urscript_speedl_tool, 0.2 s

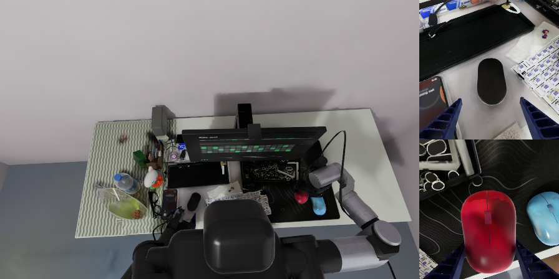R 440 1187 220, 0 100 0, 93 0 -36, 62. L -133 1184 134, 33 58 74, 91 0 -41, 76. Camera 1268, -2 92 40, 100 2 0

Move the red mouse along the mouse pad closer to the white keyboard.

speedl(in_tool([-0.123, -0.083, -0.004, 0.00, -0.01, -0.50]), a=5) # right
rq_move(203) # right
speedl(in_tool([0.000, 0.000, 0.000, 0.00, 0.00, 0.00]), a=5) # left
rq_move(64) # left
